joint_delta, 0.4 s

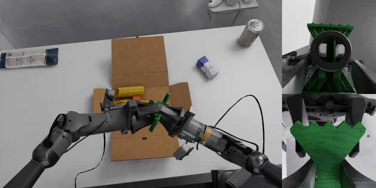R joints 46 65 -15 -29 -59 -54, 213 -60 291, 54 82 18, 12 -28 95, 27. L joints -34 74 -55 -84 47 0, 204 -34 300, 12 -96 -27, 15 -25 96, 56. Camera -2 3 875, 43 -3 -90, -12 -99 -3

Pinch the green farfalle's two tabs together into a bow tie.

R500500500500500500473 L490491509499496501501
